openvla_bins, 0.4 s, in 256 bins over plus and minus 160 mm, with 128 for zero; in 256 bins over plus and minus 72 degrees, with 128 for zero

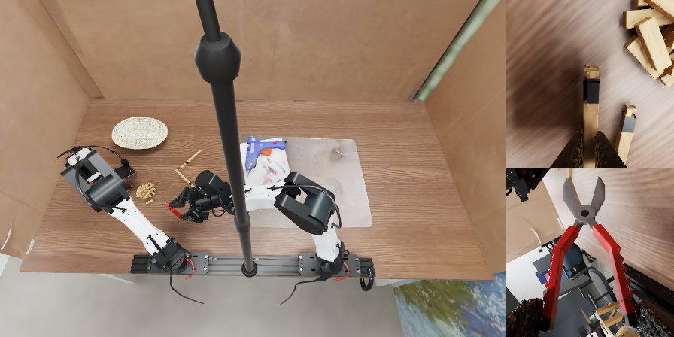R -248 141 912, -88 31 36, 47 69 55, 57. L -512 96 1060, 7 50 86, 73 56 -39, 7. Camera 991, -1 -49 -87

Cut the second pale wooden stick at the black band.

210 147 123 130 136 150 155 131 137 138 126 129 129 0
